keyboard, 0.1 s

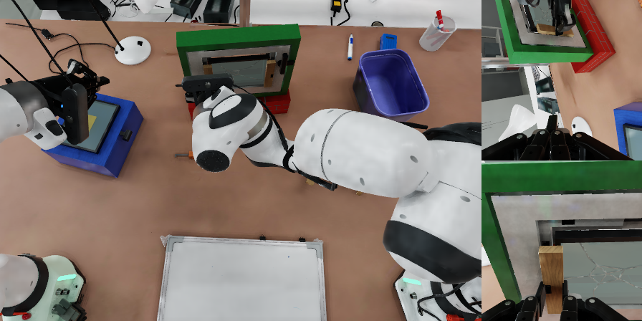R -86 723 544, -9 42 90, 100 0 10, 24. L -322 584 442, 38 57 73, -26 82 -50, 0. Camera 927, 1 93 38, 100 -1 0

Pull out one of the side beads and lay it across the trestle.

R> s8 x24 L> x1
